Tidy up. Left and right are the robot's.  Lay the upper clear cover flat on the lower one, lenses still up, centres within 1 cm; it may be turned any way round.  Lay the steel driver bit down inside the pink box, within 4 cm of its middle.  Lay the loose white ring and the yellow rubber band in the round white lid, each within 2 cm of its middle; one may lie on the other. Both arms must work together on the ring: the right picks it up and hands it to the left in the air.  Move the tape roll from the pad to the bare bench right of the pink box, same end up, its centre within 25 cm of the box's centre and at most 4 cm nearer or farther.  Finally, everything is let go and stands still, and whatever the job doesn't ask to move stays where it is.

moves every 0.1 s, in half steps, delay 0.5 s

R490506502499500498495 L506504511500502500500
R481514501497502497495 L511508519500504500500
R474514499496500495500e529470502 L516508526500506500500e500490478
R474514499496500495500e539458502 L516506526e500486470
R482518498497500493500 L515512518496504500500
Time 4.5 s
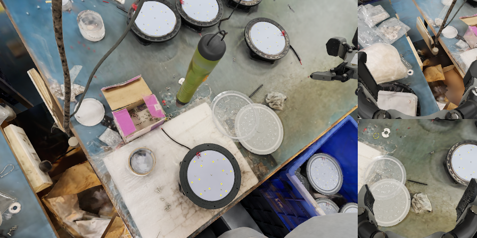C570 R619621337433560544555499584121e678626246 L433616216481530594598499520121e511635139

R482518498497500493491 L515510518498506501489
R478516498496500495491e521470511 L515508522498506501489
R474516499496500495494e524464512 L516508526498504501493
R476522498495498493500 L516508526500504500500e498494490
R474518499495498493500 L516508526500506500500e496490484
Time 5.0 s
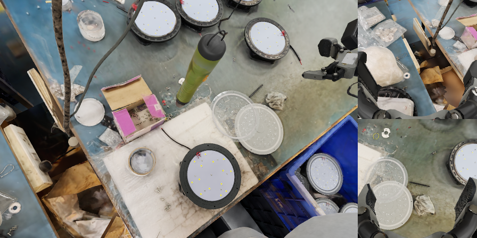C570 R614624338435562544556500583117e682622247 L436618221484530594598499517121e512634137

R477516500496500495500 L517514523496506500500
R475514501498502494500 L517510523
R483510500e509480514 L513504517500504500500
R480510499499498496490e510478515 L511504517500504500492e493492488
R480516499496500495490 L512506521500504500492e490488485
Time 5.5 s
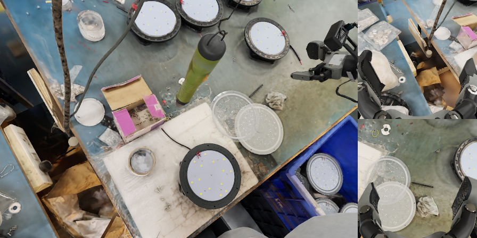C570 R609628338438566542556500583109e686616249 L439620227488531594599500513110e511634137

R477518500495500493493 L517512523498506501495
R477516502498500494500 L518510525498506501500
R475516503498500494500 L516508526500506500500
R475516501496500495500 L516506526500506500500e488492490
R475514503496500495500 L516508526e486488486
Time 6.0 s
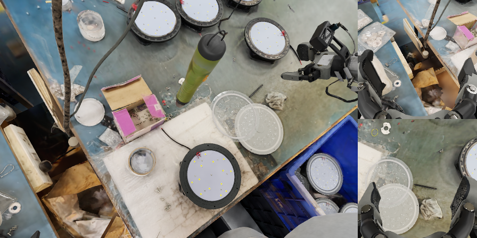C570 R604632338441570541557500582103e687612254 L443622231491532594600500510106e510633136

R479514501498502494500 L516512520497504499500
R479514501498500494490 L517510522497506499492
R477514500496500495490 L515508524498506501492
R475514503496500495494 L514510525498504501495
R475514503498500494500 L514510525500504500500e484490491
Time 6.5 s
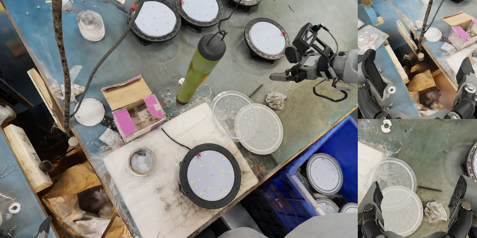C570 R598635338444573539558500581099e687608259 L446623237495532595600500505103e509632135

R477516502498502494500 L516508526500506500500e481486488
R477516502497500493500 L517514522496506500500
R477514502497500493500 L515512524498504501500
R483510506498500494500 L513508523500504500500
R481510505499500496490 L515506522500504500492e484492497
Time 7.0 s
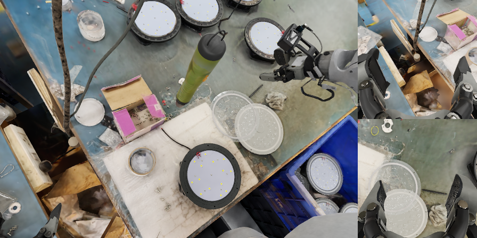C570 R592640338448577537559501581090e687601268 L450626243499533594600500501096e507632135

R477510507499502496490 L514508525500504500492e479490495
R471510502497502497493 L517512523498506501495
R469510503497502497500 L515512524497506499500
R469512503497502497500 L514508525
R468512501496500500500 L514508525498504501500
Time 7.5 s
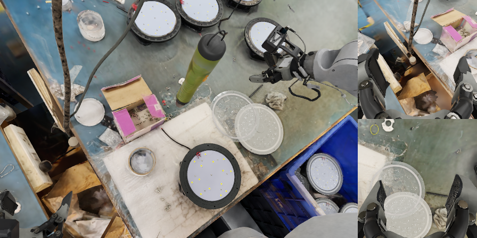C570 R586644338452581535560501580089e684594276 L454628249503534594600500497094e504631135

R470512500496500500500 L515508524498506501500e481494505
R475512503497502497500 L513508523e480492503
R475512501497502497490 L513510523500504500492
R473514502497500497490 L515508524500506500492
R473516502497500497494 L515508524498506501495
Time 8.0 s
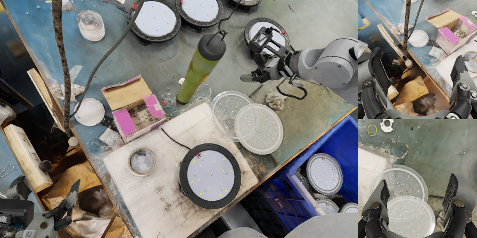C570 R581648339457584533561500579081e676604280 L458631255507536593600500492089e500630136

R473514502496502495500e472502521 L515508524
R472514500496502495500e472498523 L514508525498504501500
R474512504496500495500 L514508527500506500500e483498513
R474514504 L514508525500506500500e482496513
R475514501497502497500 L512510521
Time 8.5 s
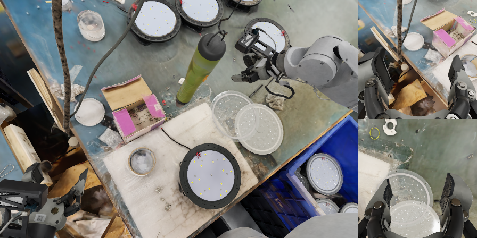C570 R575652339460586531562500579072e668610283 L462633261511536593599500488081e497629138

R476514498496502495490 L513508523498504501492
R473514502497502497490e474492521 L514508527498506501492
R473514502497502497494e476488522 L514508527500504500495
R478514504498500494500 L515508524500504500500
R475514503496500495500 L515508524500506500500
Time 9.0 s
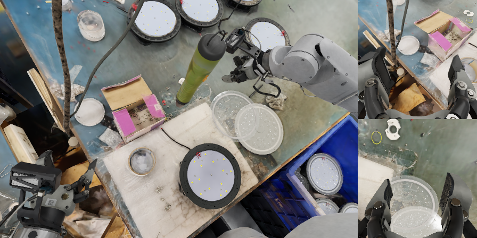C570 R569656340463589529563501578072e661612288 L466635267515537592599501484081e494630142

R473516502496502495500 L514508527
R473514502496502495500 L516508526498504501500
R474514499e475486518 L515506524499504498500e485496516
R477514500497500497490e477482519 L513506523500504500492e485496516
R482514504498500494490 L513508523498506501492
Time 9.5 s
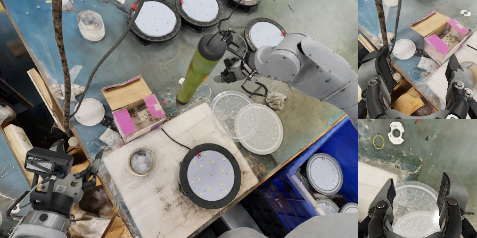C570 R563660340467591526564501577063e654612291 L469638273519538591598501480074e493631147

R478514504498502494494 L514508525498506501495
R475516501 L516508526
R475516501497500497500 L516508526500506500500
R477516500496502495500e471486515 L516508526500506500500
R477516500e471482515 L514506525498504501500
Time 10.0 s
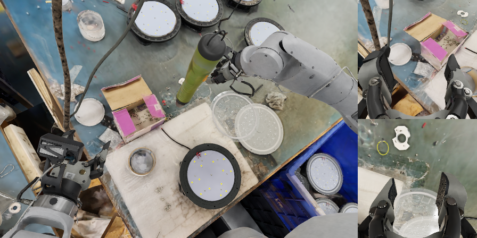C570 R557664340471593524564501577059e648611294 L473640278522539590597500476071e490631151

R480512503499500496500 L515506524498504501500
R482516503 L514506525500504500492
R481518501497500497500 L515508524500506500492
R483518500 L515508524500506500495e488494519
R483516500e479490508 L514506525e485494518
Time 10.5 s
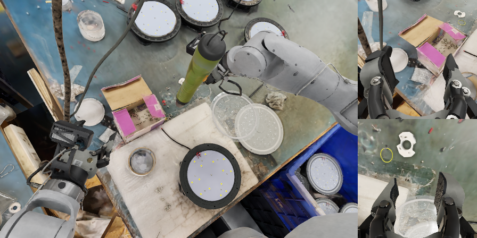C570 R552668340475594521565501576054e640611297 L476642284526540588596501472066e489632156

R485516499499500498500e482488509 L512508521498504501500
R488514502 L511506519
R487512500 L511504517498504501500
R489512500499500498500 L510506515
R490512502 L508504516
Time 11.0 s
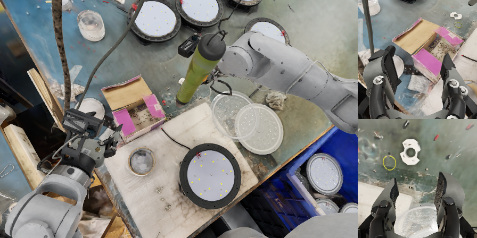C570 R547672340477595519566501575054e634611298 L481644290530540587595500467059e488632162

R492506501 L506504511500502500500
R494506500e494488507 L505502509
R496508501e494488507 L506502511500502500500e488492507
R500508504 L507502512e486492507
R499506503 L504502509500502500500
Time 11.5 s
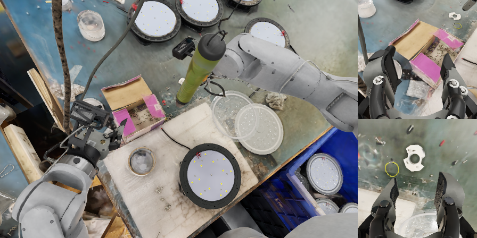C570 R544676340478596519566500575054e630610298 L483645294532542585594500465059e487632166

R496506500 L505502509
R496508500497502499500 L505502509500502500500
R497510499 L505502509
R496508500 L504502509500502500500
R496508500 L506502511
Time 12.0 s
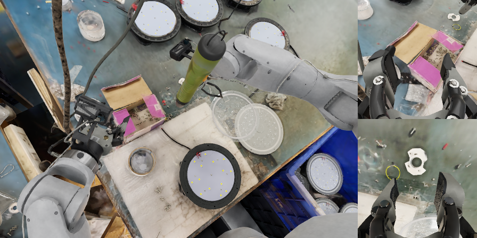C570 R543677340479596519566500575054e628609299 L485646297533542585593500463059e486631168

R496508500 L506502511500502500500
R497508499e497492503 L506502511e490492508
R497510499e497492503 L505500509501502502500e488492507
R499506503 L505502507
R499504503 L502502506
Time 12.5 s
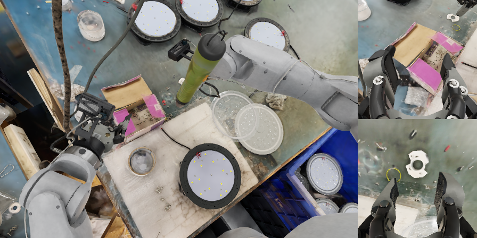C570 R542679340479596518567500575054e627609299 L486647299534542584593500462059e486631170

hold
hold
hold
R499508503
R498518505
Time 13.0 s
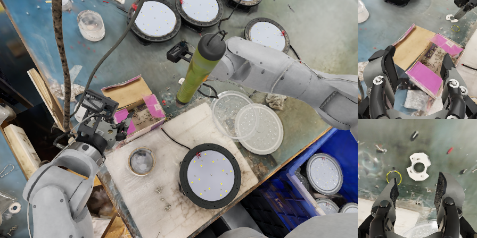C570 R541681340479596518566500575054e626608299 L487648300535542584592500461059e485630171

R498526505
R499528503
R500518500
R498514501
R497516503
R499518503
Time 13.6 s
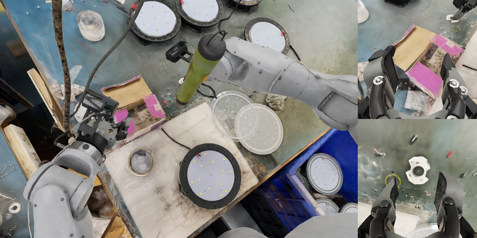C570 R540683341479596519567500575054e624609299 L487648301535542584592500461059e485630172

R500514500
R500508500
R500504500
R500502500502498499494
R500502500502498499494
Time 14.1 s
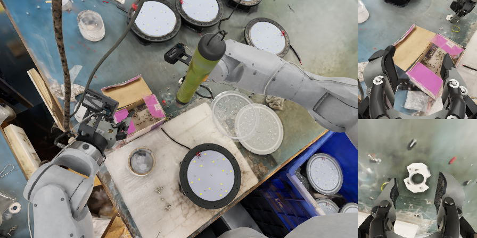C570 R540687342479596518567500575054e622610298 L487648301535542584592500461059e485630172

R501502497500498500488
R502502499500500500488
R502502499500500500488
R503502501500500500488
R504502500500500500488
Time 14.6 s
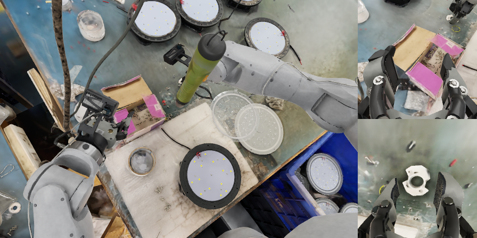C570 R539688342479596519566500575051e622611298 L487648301535542584592500461059e485630172

R504502500499500498488
R502502499499500498494
R502502499500500500494
R504494500500500500494
R508484499500500500504
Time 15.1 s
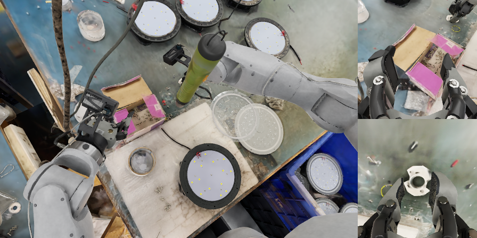C570 R539688342479596519566500575036e622611298 L487648301535542584592500461059e485630172

R509474501
R507468502
R505466502
R503468503
R499478503
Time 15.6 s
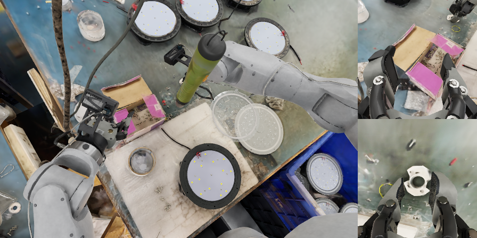C570 R540688342479596518566500575036e623610298 L487648301535542584592500461059e485630172

R496486501
R496492500
R494492500
R494492502
R494492500
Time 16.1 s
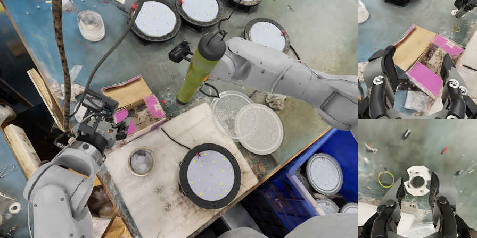C570 R543683342480596518566500575036e626609299 L487648301535542584592500461059e485630172

R496494500
R496498500
hold
hold
hold
hold
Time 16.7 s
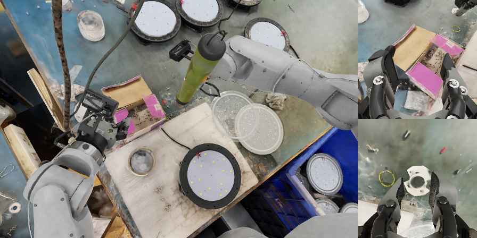C570 R543682342479596518566500575036e627608299 L487648301535542584592500461059e485630172

R492492496495500504500 L507500508500504500500
R482486492490498508500 L515502516500508500500
R478482491490498508500 L520502520500510500500
R487490494493500505500 L513502512
R485490493493498505500 L511502513500506500500
R481488490490498508500 L515502516500508500500e488488519
R476482488489498511500 L518502521500508500500e487486522
R479482489490498508500 L518504519498508501500
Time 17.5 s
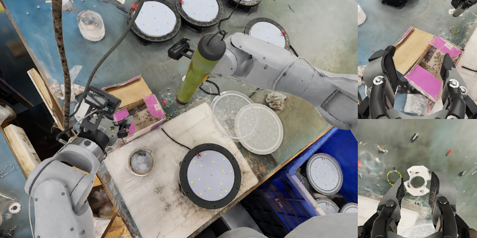C570 R540680341475596514565506575036e626608299 L489648303538542582591500458059e484629174

R479484491490498508500 L518504519500508500500
R477484489488498509500 L520502518500508500500
R479484489488498509500 L517502517500506500500
R477484489490498508500 L517502517500506500500e488486519
R477484489490498508500 L517502517500508500500e484482521
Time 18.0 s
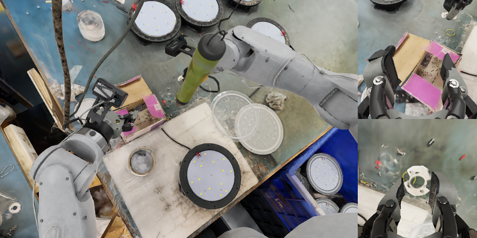C570 R536676338469595506564516575036e624608299 L493649307543542580588500452059e483628180

R477482489488498509500 L515504516498508501500
R484486491492498507500 L511502513
R485488493492498507500 L512500510500506500505
R481486490490498508500 L510502509500506500505
R477484489488500509500 L511502511e486484514
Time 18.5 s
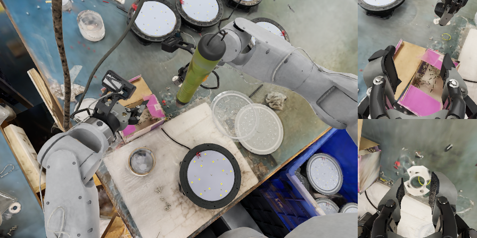C570 R530672335462592496561528574036e622607299 L498650312548542577585500447059e483626185

R476484488488498509500e487488505 L512502510500504500500e484480515
R476484488490498508500e487488505 L510504509501506502500
R486488497493498505500 L507502508
R485488493494498507500 L504500505
R481486490494500507500 Le488486502
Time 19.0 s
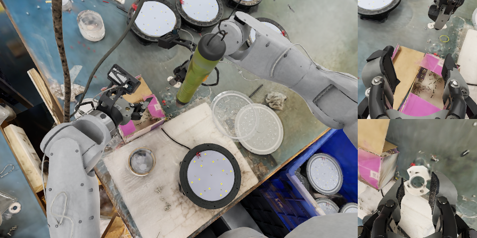C570 R525668333455588487557539572036e619607299 L501650315552542575582500443063e482624190

R476484488493498505500 Le484484502
R476486488493498505500 L497502497
R476484488492498507500
R483488489493498505500
R486490492
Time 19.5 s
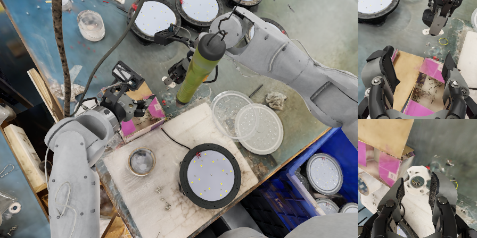C570 R520664330450584480553549569036e616606299 L503651317553542574581500441063e480621192

R484490491 Le488486502
R483490489499500503500 Le485484501
R486492490e495488504
R486492492e495486504
R492494496500500500500
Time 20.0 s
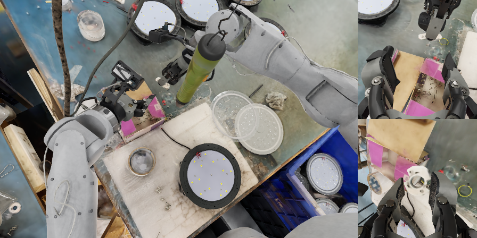C570 R515661328446580474550555567036e612605299 L502650317553542574581500441063e478620192

R490494495
R492496495
R492494495 Le488486502
R494496496 Le488486502
R494496496
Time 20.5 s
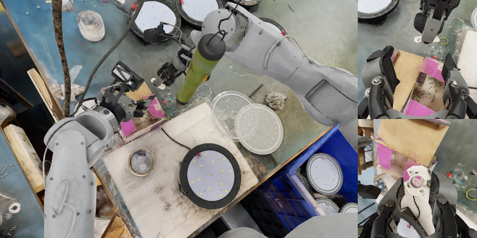C570 R511658325445579473549556566036e611603299 L502651317553542573581500441063e477618192

R492496496
R492496495
R492496495
R492496496e495486504
R492496495e495486504
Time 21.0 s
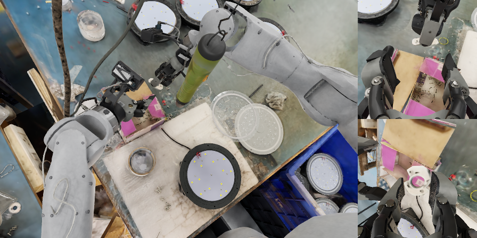C570 R510657325445579473549557566036e610603299 L502651317553542573581500441063e475617192

R497498499 Le491486504
R497498497 Le489486504
R494496496
R494496496
R497498497
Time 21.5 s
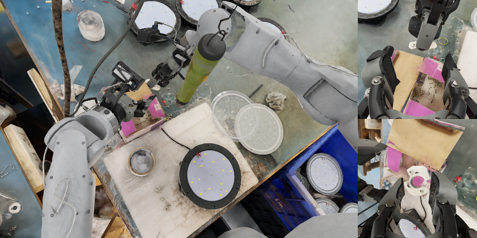C570 R507656323444578472549558566036e609602299 L503651317553542573581500441063e475616192

hold
hold
hold
hold
hold
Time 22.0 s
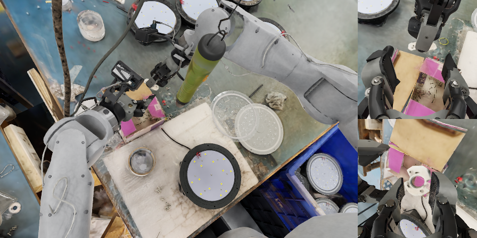C570 R506655323445579473549557566036e608601300 L502650317553542573581500441063e474615192

hold
L507506506
L513512512500502500500
L517518517
L515516516
L513512512
L510508509
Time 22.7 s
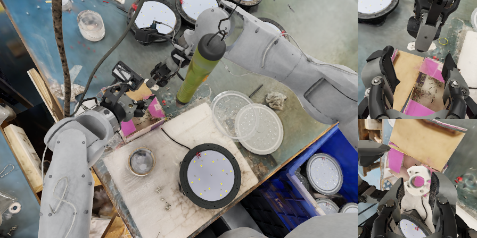C570 R506655323445579473549557566036e608601300 L503651317553542573581500441063e474615192

L508508510
L506508511
L507508508
L507506508
L507508508
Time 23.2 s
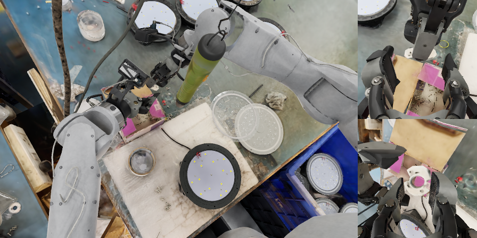C570 R506655323445579473549557566036e608601300 L506654320554542573580500440063e476615196

L504504505e496492508
Le495492504
L498502501498500501494
L498502501498500501494
L500502500498500501488
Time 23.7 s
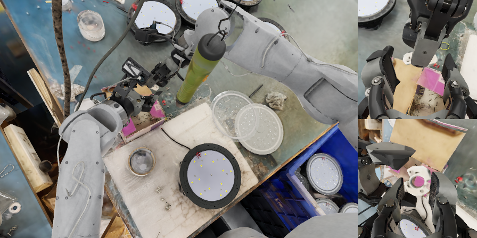C570 R506655323445579473549557566036e608601300 L508655322554542573580500440063e478616198

L502502499500500500488
L502502499500500500488
L500502500500500500488
L498502501500500500488
L500502500500500500494
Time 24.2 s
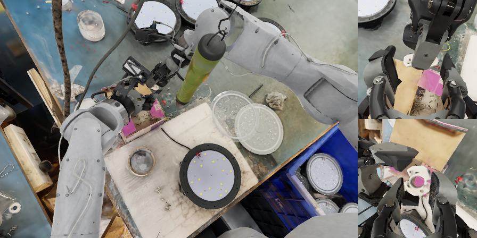C570 R506655323445579473549557566036e608601300 L508655323554542573580500441057e477615199

L498500501500500500494
L498500501500500500494
L498500501500500500504
hold
hold
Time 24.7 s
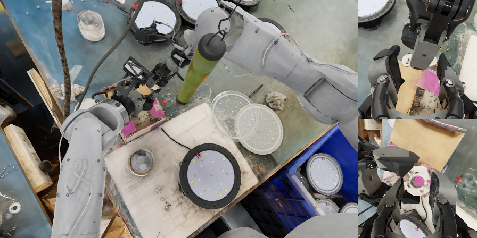C570 R506655323445579473549557566036e608601300 L508656323554542573580500440048e477615199

R499500498498498501514 L498500501500500500506
R499500498498498501512
R497500503500500500508
R500500506
R501500504
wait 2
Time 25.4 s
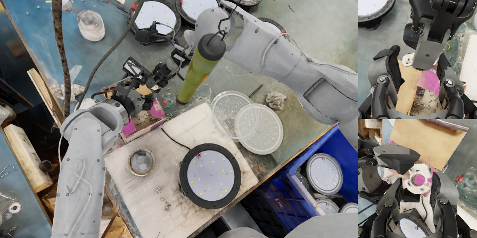C570 R506655322445579472548557566043e608601300 L508656323554542573580500440048e478615199

hold
R505492507
R509482514
R510476515
R514480514502502499500
R520484514505502496500
R525486514507500495500
R516490509
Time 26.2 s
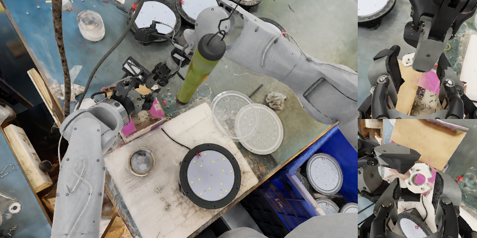C570 R507654323445579472549557566046e608600300 L508656323554542573580500440048e477615199

R517500506505502496500 L493500492500496500500
R523510504508502493500 L484502485498492501500
R529512504510502492500 L475508479498490501500
R530514501509502490500e527488509 L475508479498492501500
R524512502508500493500e520486507 L481508484498494501500
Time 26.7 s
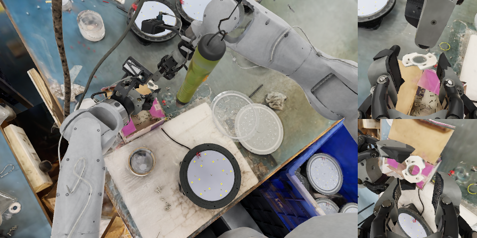C570 R511650326447581475550554567046e611598301 L508656323554542573580500440048e477615199

R522512502508500493500 L479506484498492501500
R522514502508502493500 L476508481498490501500
R523518500510500492500 L473508478498490501500
R523520500510500492500 L474508478498490501500
R523520498508502493500 L474508478498490501500
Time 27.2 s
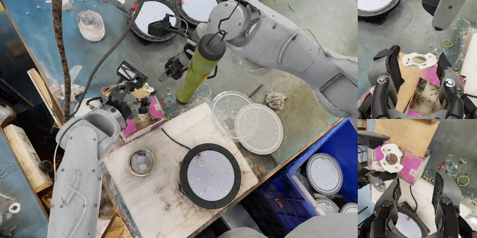C570 R516652327451585482554546570046e616597303 L504655320550542576583500445048e475616194

R525518497508502493500 L474508478497490499500
R520516497506500493500 L478508481497492499500
R518516497506500493496 L478508482498492501500
R519516499508502493500 L478508481496490501500
R521518499508502493500 L474508478496490501500
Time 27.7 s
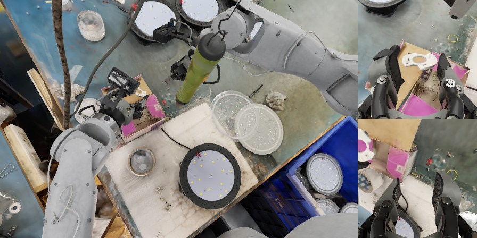C570 R522656328457590490558537573046e621596304 L498655316544543579588500452048e473616188

R523518498506500493500 L474506478498490501500
R523518498506500493500 L473508478498490501500
R521518499508502493500 L474508478498490501500
R521518499508502493500 L474508478498490501500
R516514496505500496500 L483508483498492501500
